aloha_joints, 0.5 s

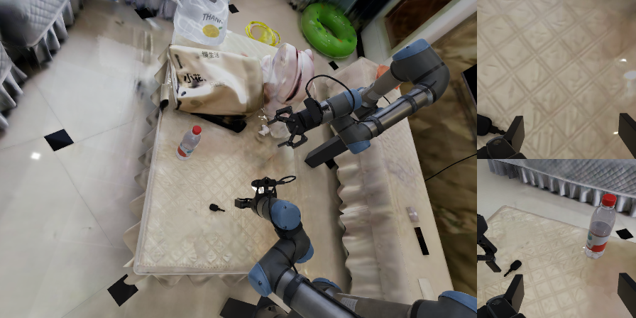R joints -21 -115 -95 -6 81 5, 449 102 294, 43 70 -57, 85 -53 0, 87. L joints -105 -88 -139 -28 74 30, 347 262 96, 17 -34 -92, -75 -65 10, 87. Camera 542 692 957, -6 -53 -84, -77 -52 38
[-1.834, -1.531, -2.423, -0.486, 1.284, 0.515, 1.00, -0.375, -2.001, -1.658, -0.097, 1.421, 0.093, 1.00]

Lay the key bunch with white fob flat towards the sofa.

[-2.269, -1.574, -2.305, -0.832, 1.571, -0.107, 1.00, -0.375, -2.001, -1.658, -0.097, 1.421, 0.093, 1.00]
